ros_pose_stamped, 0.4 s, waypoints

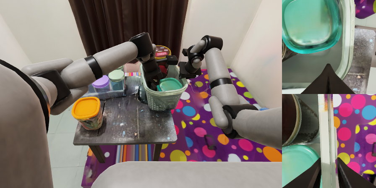R 631 -149 157, 37 16 -92, 9 -99 -14, 23. L 541 -8 197, 1 -34 -94, -99 -12 4, 0. Base. Camera 63 58 619, 70 1 -72, 1 -100 -1
right_pose: {position: {x: 0.6315, y: -0.1491, z: 0.1572}, orientation: {x: -0.978, y: -0.030, z: -0.191, w: 0.076}}
right_gripper: {position: 0.0232}
left_pose: {position: {x: 0.5406, y: -0.0081, z: 0.1972}, orientation: {x: 0.740, y: -0.650, z: 0.117, w: 0.127}}
left_gripper: {position: 0.0000}
base: {forward: 0.0000, left: 0.0000, turn_left: 0.000}

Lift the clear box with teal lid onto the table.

right_pose: {position: {x: 0.6330, y: -0.1540, z: 0.1563}, orientation: {x: -0.984, y: -0.033, z: -0.159, w: 0.069}}
right_gripper: {position: 0.0237}
left_pose: {position: {x: 0.5526, y: -0.0033, z: 0.1939}, orientation: {x: 0.752, y: -0.642, z: 0.086, w: 0.124}}
base: {forward: -0.0001, left: 0.0000, turn_left: 0.000}
